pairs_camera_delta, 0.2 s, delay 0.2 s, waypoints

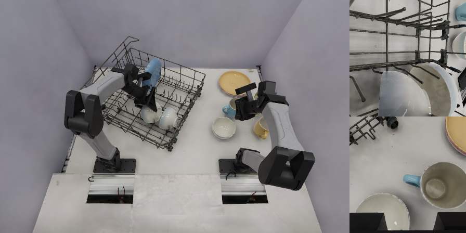R 315 5 833, -30 3 95, 89 -35 30, 18. L -119 -30 850, 65 41 64, 70 1 -71, 58. Camera 855, 0 -49 -87

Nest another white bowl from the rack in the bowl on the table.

R: position x=+0 y=+0 z=+0 rotation rx=+0.0 ry=+0.6 rz=-0.2 grip=+1 | L: position x=-1 y=-29 z=-56 rotation rx=+0.5 ry=+2.7 rz=+0.0 grip=-10
